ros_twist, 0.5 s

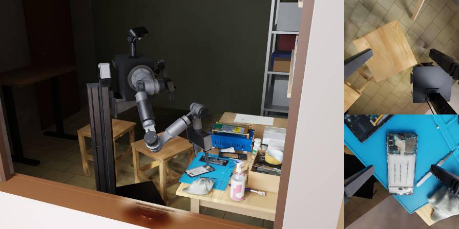R 317 -518 75, 17 4 -98, 21 -98 -1, 92. L 469 392 124, 26 -2 -97, -3 -100 1, 92. Base. Head -45 48. Camera -349 -1934 899, 31 89 -34, 94 -33 0

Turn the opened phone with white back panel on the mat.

right_twist: {linear: {x: -0.009, y: -0.011, z: -0.018}, angular: {x: -0.01, y: 0.07, z: 0.00}}
right_gripper: {position: 0.092}
left_twist: {linear: {x: 0.000, y: 0.000, z: 0.000}, angular: {x: 0.00, y: 0.00, z: 0.00}}
left_gripper: {position: 0.092}
cmd_vel: {linear: {x: 0.000, y: 0.000}, angular: {z: 0.002}}
head: {pan: 0.00, tilt: 0.00}
